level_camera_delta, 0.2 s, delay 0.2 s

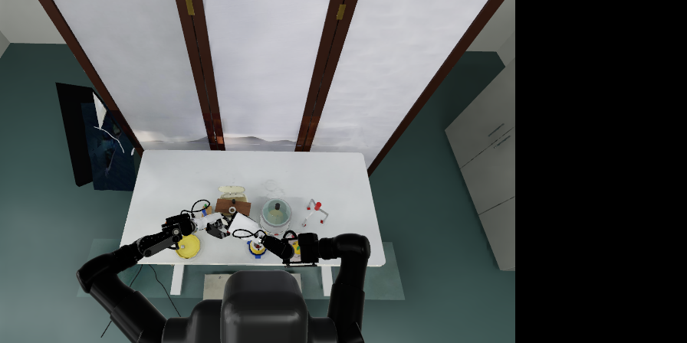R -91 1091 344, -57 82 -5, -75 -50 44, 15, tips -52 131 176, -58 171 194, -58 128 143, -77 133 132, -96 140 122. L -94 1096 340, 82 47 -32, 16 35 92, 16, tips 38 119 197, 41 171 209, 43 126 150, 64 130 145, 85 133 139. Camera 1269, 1 87 49, 100 -1 0

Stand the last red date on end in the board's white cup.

R499500499500499500485t500500500 L499502500500500500523t500495500i500507501
